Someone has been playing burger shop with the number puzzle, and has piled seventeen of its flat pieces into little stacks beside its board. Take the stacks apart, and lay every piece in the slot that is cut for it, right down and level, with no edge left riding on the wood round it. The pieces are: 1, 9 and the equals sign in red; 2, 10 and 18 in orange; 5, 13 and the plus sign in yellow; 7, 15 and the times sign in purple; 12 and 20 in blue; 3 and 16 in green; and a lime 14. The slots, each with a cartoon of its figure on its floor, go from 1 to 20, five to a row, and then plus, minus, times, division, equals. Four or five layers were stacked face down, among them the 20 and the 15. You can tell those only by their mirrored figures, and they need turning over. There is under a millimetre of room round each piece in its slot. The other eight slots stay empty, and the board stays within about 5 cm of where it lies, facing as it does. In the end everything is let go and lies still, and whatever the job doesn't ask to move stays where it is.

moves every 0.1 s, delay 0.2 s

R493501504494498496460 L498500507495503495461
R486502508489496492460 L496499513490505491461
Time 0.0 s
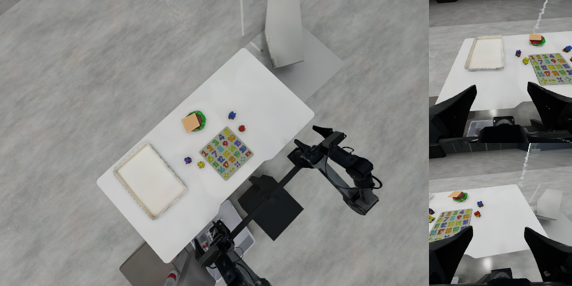C582 R600678289448555566582510556099 L485683188445561557573502569100

R479503512484495488475 L493499520486507488476
R475503514483495487494 L492498524485508487495
R472506515484495486500 L492501528485509487500
R470509515484495485500 L492503531486510487500
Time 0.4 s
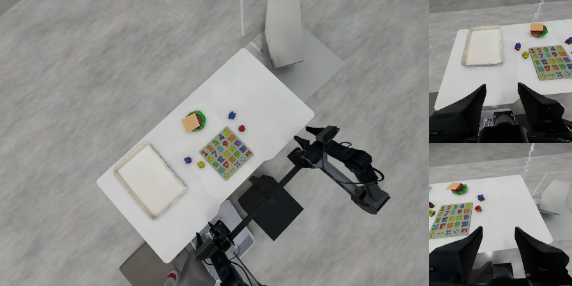C582 R596680292452568555581510558060 L483684191454574550575503566061

R466511516485494485500 L492506534485510488500
R464513517486494485500 L492508537485509489500
R474508513491496490500 L494505526490506493500
R472509511492496492500 L493506526491504495500
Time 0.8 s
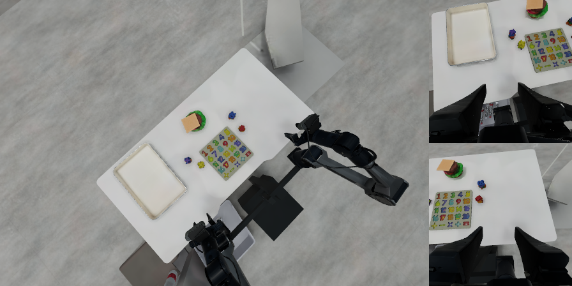C582 R586684296463586536579509561060 L481686200472588538583502556061

R468512512492496491500 L493508529490505494500
R467513511492496491500 L493509530491505494500
R464513512493496492500 L493509534492506495500
R462513512493497493500 L494509537493507495500
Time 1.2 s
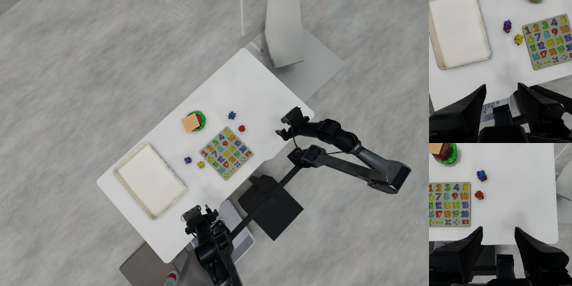C582 R578688300473593524577506564060 L480689209482595527586502550061

R459514513494496493500 L494510541493507495500
R458517511494497493500 L494511542494507496500
R459519510495497494500 L496513543494506496500
R459521509495497494500 L496512544495506497500
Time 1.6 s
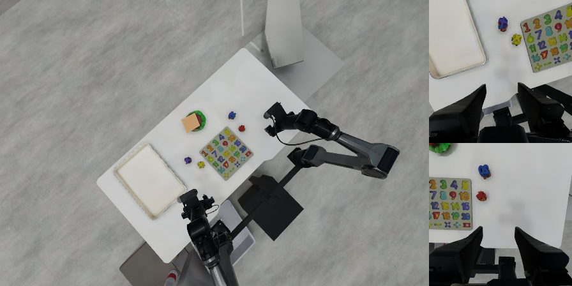C582 R566694304483598514575504566060 L478693220489598517589503545061

R472514506497498496500 L498508531497504498500
R473517504498498496500 L499511530498504498500
R470521503497498496500 L500515532497505498500
R466526504496497495500 L501519538496505497500
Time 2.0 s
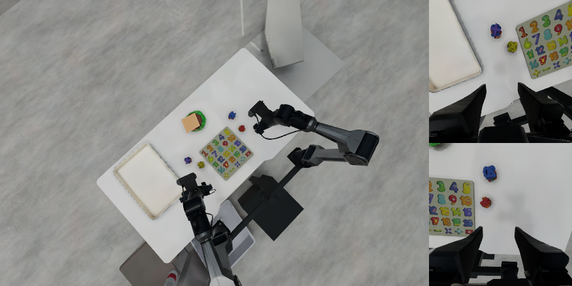C582 R556700307490599508573502568060 L476697231493599511592503539061

R468527503497497495500 L502523539496505497500
R471526501497497495500 L504526538496505497500
R475523500498498496500 L505525535496505498500
R483515500 L504517524498504498500
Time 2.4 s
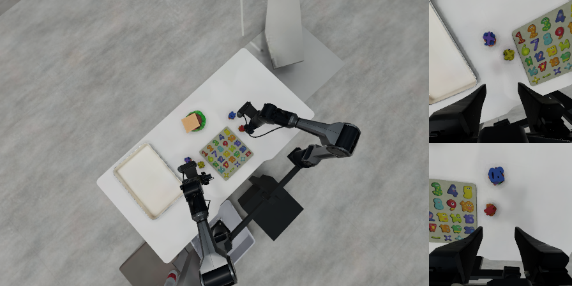C582 R546709308497600503571500571060 L476704242495600505594502534061

R487511500499499499500 L504515520499503498500
R489510500 L504514518499503499500
R489510500499499499500 L505515518499503499500
R490509499 L505513516499502499500
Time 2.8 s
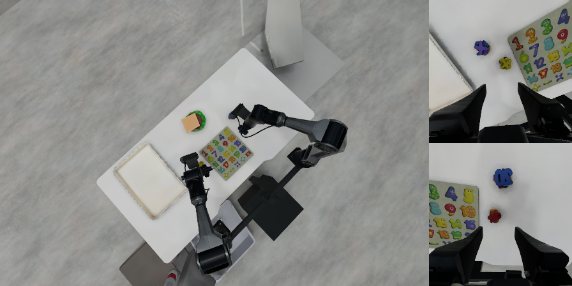C582 R542714308500600501570499571060 L477710249497600501595502531061

R491507499 L504510513499502499500
R494504499 L503508512
R495502500 L503508510
R495501500 L504508509499501499500
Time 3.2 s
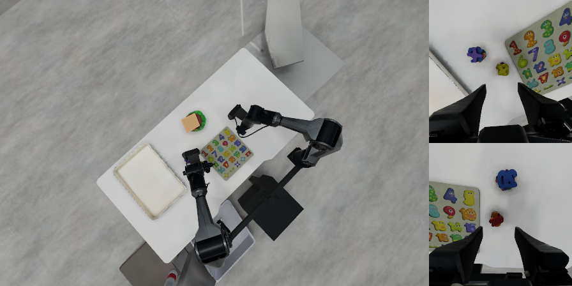C582 R540717308502600500569499572060 L478714253498600499596502528061

R495500500 L504508509
R496501500 L504508509499502499500
R497501500 L504506508
R498501500 L503504506
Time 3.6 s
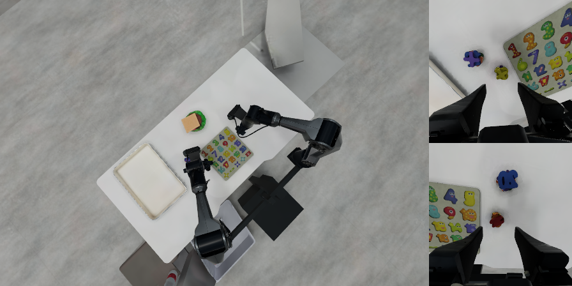C582 R539717308501600500569499572060 L479717255498600498596502527061

L503502504
L503501503
L503501503
L503501503
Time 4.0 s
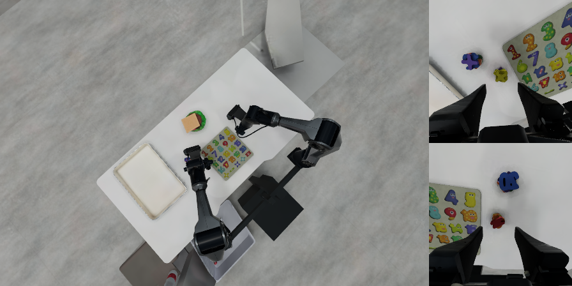C582 R539717308501600500569499572060 L479718256498600498596502527061

L502501502
hold
hold
hold
